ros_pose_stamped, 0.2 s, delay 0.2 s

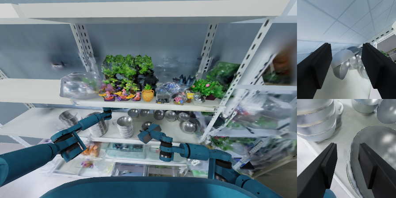R 499 47 97, 62 46 -64, 65 -76 9, 28. L 743 72 181, 48 -86 -18, -51 -44 74, 39. Base. Camera 58 1 712, 81 0 -58, 1 -100 0
right_pose: {position: {x: 0.4993, y: 0.0471, z: 0.0973}, orientation: {x: -0.842, y: -0.331, z: -0.411, w: 0.110}}
right_gripper: {position: 0.0278}
left_pose: {position: {x: 0.7434, y: 0.0720, z: 0.1811}, orientation: {x: 0.764, y: -0.079, z: 0.368, w: 0.524}}
left_gripper: {position: 0.0388}
base: {forward: 0.0000, left: 0.0000, turn_left: 0.000}

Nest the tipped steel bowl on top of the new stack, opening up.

right_pose: {position: {x: 0.4973, y: 0.0440, z: 0.1089}, orientation: {x: -0.843, y: -0.330, z: -0.411, w: 0.110}}
right_gripper: {position: 0.0275}
left_pose: {position: {x: 0.7434, y: 0.0719, z: 0.1871}, orientation: {x: 0.758, y: -0.103, z: 0.390, w: 0.513}}
left_gripper: {position: 0.0400}
